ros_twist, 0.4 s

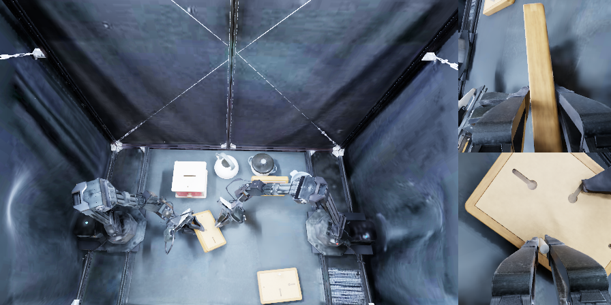R 19 40 42, -63 66 -42, 47 75 46, 5. L -14 115 75, -40 -80 -45, -29 58 -77, 21. Camera -215 15 1235, 45 -2 -89, 1 -100 2

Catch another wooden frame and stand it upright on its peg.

right_twist: {linear: {x: 0.000, y: 0.000, z: 0.009}, angular: {x: 0.02, y: -0.02, z: 0.01}}
right_gripper: {position: 0.040}
left_twist: {linear: {x: -0.001, y: 0.001, z: -0.001}, angular: {x: 0.00, y: 0.00, z: -0.01}}
left_gripper: {position: 0.007}
